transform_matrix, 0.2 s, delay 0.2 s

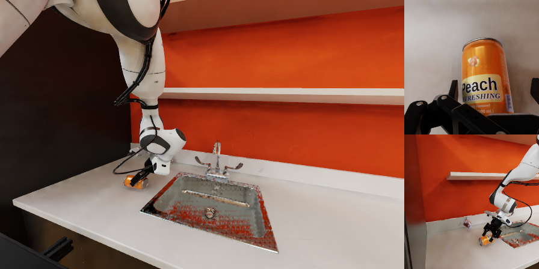R 509 122 145, 0 67 -74, 100 2 1, 88. Camera 12 -326 498, 95 25 -17, 26 -97 5
matrix: -0.019 1.000 -0.004 0.509 0.738 0.017 0.674 0.122 0.674 0.009 -0.739 0.145; gripper: 0.088

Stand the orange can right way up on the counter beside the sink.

matrix: -0.018 1.000 -0.005 0.499 0.945 0.019 0.328 0.121 0.328 0.001 -0.945 0.147; gripper: 0.087
